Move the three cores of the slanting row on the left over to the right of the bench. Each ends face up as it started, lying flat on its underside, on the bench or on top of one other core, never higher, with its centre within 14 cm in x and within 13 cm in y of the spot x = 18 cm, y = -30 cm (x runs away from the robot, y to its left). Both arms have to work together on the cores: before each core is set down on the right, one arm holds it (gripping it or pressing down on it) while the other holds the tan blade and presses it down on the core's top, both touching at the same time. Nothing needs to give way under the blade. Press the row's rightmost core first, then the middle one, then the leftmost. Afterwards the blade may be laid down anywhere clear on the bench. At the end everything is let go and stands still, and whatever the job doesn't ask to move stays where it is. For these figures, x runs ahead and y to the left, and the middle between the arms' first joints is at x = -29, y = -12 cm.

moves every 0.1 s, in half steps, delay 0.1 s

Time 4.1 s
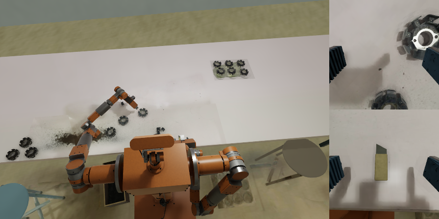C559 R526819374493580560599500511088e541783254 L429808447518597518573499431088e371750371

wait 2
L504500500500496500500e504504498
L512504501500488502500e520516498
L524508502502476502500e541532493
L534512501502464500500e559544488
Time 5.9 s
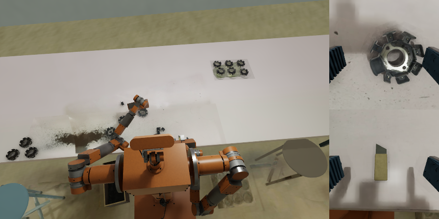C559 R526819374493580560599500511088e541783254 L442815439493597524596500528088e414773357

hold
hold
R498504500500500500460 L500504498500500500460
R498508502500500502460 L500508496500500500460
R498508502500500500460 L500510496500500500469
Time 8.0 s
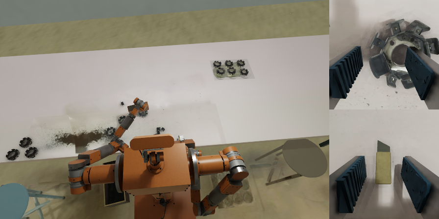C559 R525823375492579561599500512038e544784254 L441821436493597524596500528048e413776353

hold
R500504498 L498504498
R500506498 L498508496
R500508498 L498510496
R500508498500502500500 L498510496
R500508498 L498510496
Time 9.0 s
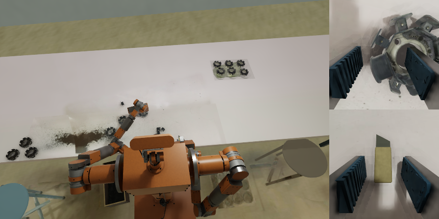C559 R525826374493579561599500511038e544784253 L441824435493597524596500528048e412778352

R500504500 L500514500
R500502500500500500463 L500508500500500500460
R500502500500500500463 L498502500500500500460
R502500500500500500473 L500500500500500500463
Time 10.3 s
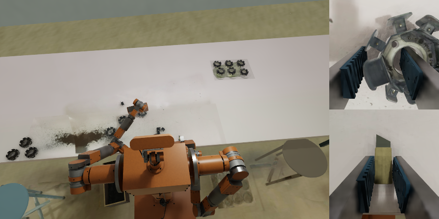C559 R526822373493580560599500511019e543783253 L440821435492597524596501528036e412777352

R500472502 L500474502
R500472500 L500474500
R500476500e501508510 L500484500
R500482502e507510513 L502496502
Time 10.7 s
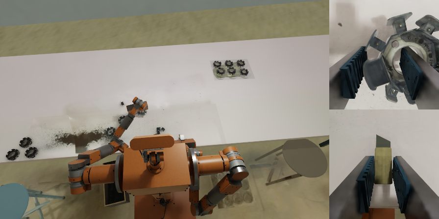C559 R525816373493580560599501511019e540783255 L440816435492597524596501528036e413776354

R500484504 L500500500
R500488500
R498488500
R500488500
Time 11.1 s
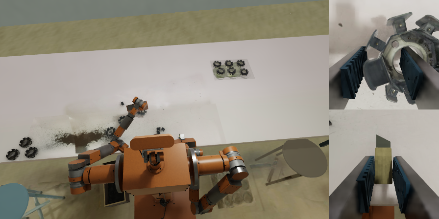C559 R525814373493580560599500511019e540784256 L440816435492597524596500528036e413776354

R500490502e507510511
R500492502e509512511
R500490502
R500492500
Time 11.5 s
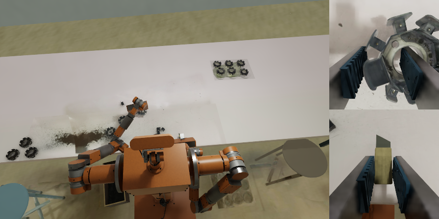C559 R525811374493580560599500511019e540785258 L440816435493597524596500528036e413776354

R500494500
R500494500
R500492500e507508509
R500492500e507510511
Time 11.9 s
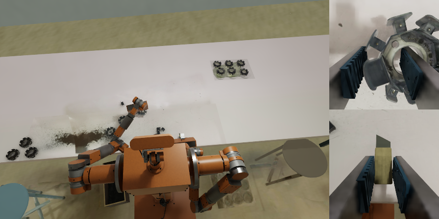C559 R525810373493580560599501511019e540785258 L440816435493597524596500528036e413776354

R500492502
R500492502
R500492500
R500492500
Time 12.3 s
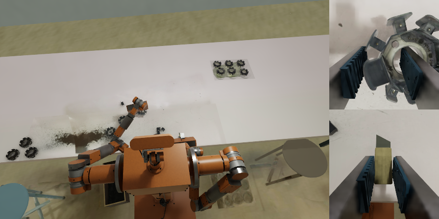C559 R525809374493580560599500511019e541786260 L440816435493597524596500528036e413776354

R500494500
Re508506507
Re508508507
hold
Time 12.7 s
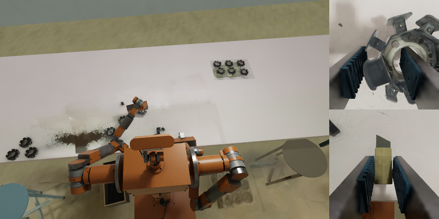C559 R525808373493580560599501511019e540786260 L440816435493597524596500528036e413776354

hold
hold
L504500502500504500490e500498502
L513498509500516500490e491494507
L525498514502532502490e481488517
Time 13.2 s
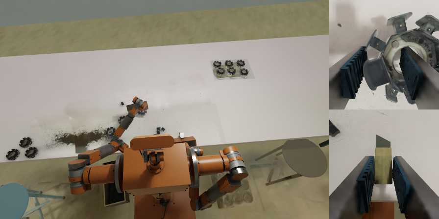C559 R525808374493580560599500511019e541786261 L441816435494597524597500525036e412775354

L533500517502544502490e472484520
L539502515500554502490e468480526
L541504513502562502490e462474529
L539506509502568502490e456472531
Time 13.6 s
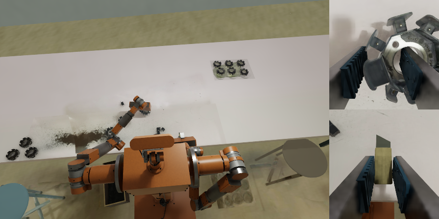C559 R525808374493580560599500511019e541786261 L450816438503597526599500488036e407772359

L534512503500568504490e455466533
L528514496500566504490e455464533
L521516492498562502490e454464529
L511518489498558502490e456464527
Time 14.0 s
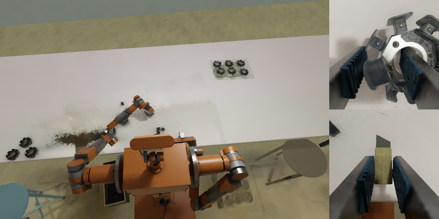C559 R525808374493580560599500511019e541786261 L458819438515597521580501439036e397765365

L503518488500550500490e458466521
L497516488500542500490e463470517
L493514487498534500490e471472514
L492508493498524500490e479478510
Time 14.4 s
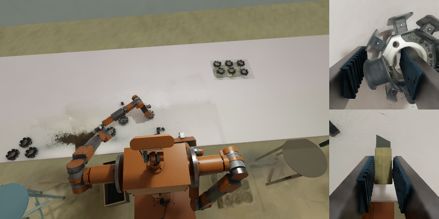C559 R525808374493580560599500511019e541786261 L459822435522597513553500415036e389758370

L494506498500512500490e490488505
Le496496502
hold
hold
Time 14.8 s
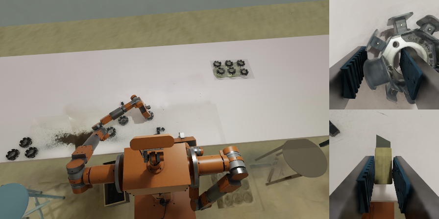C559 R525808374493580560599500511019e541787261 L458823435523597511545499411036e386756371

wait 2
R492502505500496500490e499504510
R464508521500486502490e504516532
R431516541500474502490e511532563
R404522555500460502490e517542592
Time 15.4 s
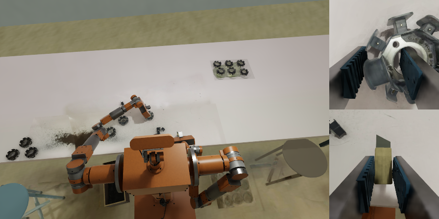C559 R519809377487579559598502518019e542789266 L458823435523597511545499411036e386756371

R388518570502450502490e521544620
R386518574502446500490e523538642
R392512578502444496490e526528660
R405506585500442494490e526512679
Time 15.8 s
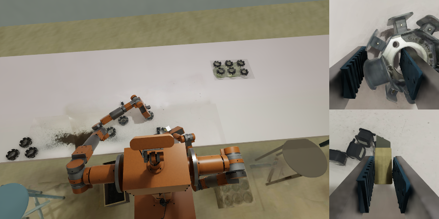C559 R495813390465579550584503554019e546797292 L458823435523597511545499411036e386756371

R425494589499444492490e528494687
R449482588499448490490e528474683
R469474586499454492490e529458669
R485460585499462492490e528446655
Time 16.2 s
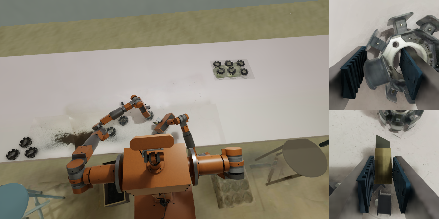C559 R479812406452582530555501584019e552795329 L458823435523597511545499411036e386756371

R498456572499468492490e522442630
R505454561498474496490e518444604
R506458549498482498490e514452577
R506478529498492498490e509472543
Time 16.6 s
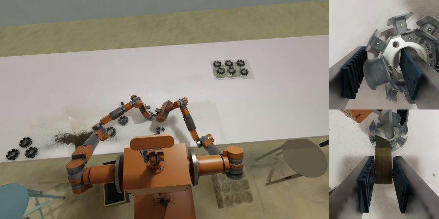C559 R479803421450585517533501594019e557784355 L458823435523597511545499411036e386756371

R503488514e503488516
hold
hold
hold
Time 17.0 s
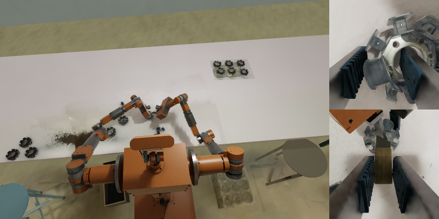C559 R479801423450585516532501595019e558781360 L458823435523597511545499411036e387756371

hold
R498512500 L500506500
R496522500502500502490 L500514500
R496526500 L500514498e519530483
R496526498500500502490 L500512498e526538478
R496526500 L502512496
